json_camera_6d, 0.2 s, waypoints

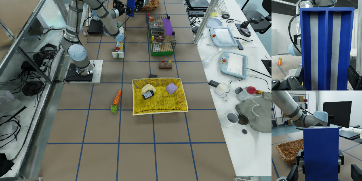R -74 -766 1284, 55 -61 57, 83 49 -28, 88. L -46 -784 1342, -56 62 -55, -82 -49 28, 73. Camera 979, 0 -50 -87
{"right": {"position": [-0.074, -0.766, 1.284], "rotation": [0.104, -0.626, -0.773, 0.826, 0.488, -0.284], "gripper": 0.088}, "left": {"position": [-0.046, -0.784, 1.342], "rotation": [0.101, -0.612, -0.784, -0.825, -0.492, 0.279], "gripper": 0.073}}

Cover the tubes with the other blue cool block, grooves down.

{"right": {"position": [-0.074, -0.769, 1.284], "rotation": [0.100, -0.616, -0.782, 0.822, 0.493, -0.283], "gripper": 0.088}, "left": {"position": [-0.045, -0.784, 1.340], "rotation": [0.099, -0.623, -0.776, -0.826, -0.487, 0.285], "gripper": 0.033}}
